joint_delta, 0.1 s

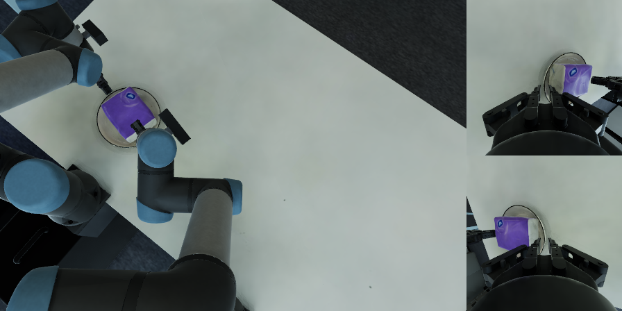R joints -144 -79 138 -169 -73 50, 245 181 64, 8 41 -91, -18 -89 -42, 18. L joints -163 -89 138 -126 -112 31, 287 385 66, -9 -41 -91, -18 -89 42, 18. Camera 159 -178 1059, 19 15 -97, 62 -78 0

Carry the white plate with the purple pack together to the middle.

R508541492466497508501 L491524516456498490500
